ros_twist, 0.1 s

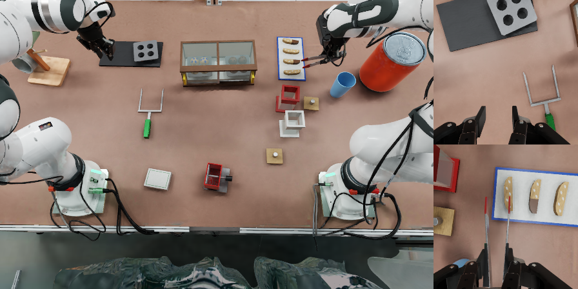R 514 -477 133, 0 8 -100, 100 7 0, 34. L 427 416 241, 0 0 -100, -25 -97 0, 41. Camera -234 -27 1034, 36 1 -93, 1 -100 -1

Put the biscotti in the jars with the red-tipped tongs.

right_twist: {linear: {x: 0.000, y: 0.000, z: -0.043}, angular: {x: 0.00, y: 0.00, z: 0.00}}
right_gripper: {position: 0.033}
left_twist: {linear: {x: 0.000, y: 0.000, z: 0.000}, angular: {x: 0.00, y: 0.00, z: 0.00}}
left_gripper: {position: 0.040}
